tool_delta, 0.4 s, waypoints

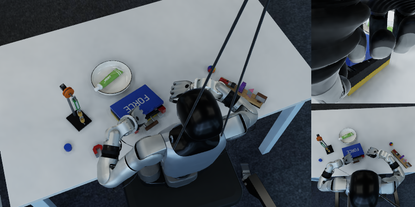R 89 1219 723, -14 91 -40, -98 -7 19, 0, tips -42 85 123, -38 98 122, -32 75 77, -47 78 73, -57 80 60. L -84 1232 628, -25 97 3, 70 16 70, 20, tips 14 79 130, 12 113 129, 14 82 77, 29 84 75, 42 84 66. Camera 1305, 0 86 51, 100 0 0

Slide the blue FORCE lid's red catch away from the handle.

R500500500500500500500t500500500i500500500 L524497463502462505480i500500500
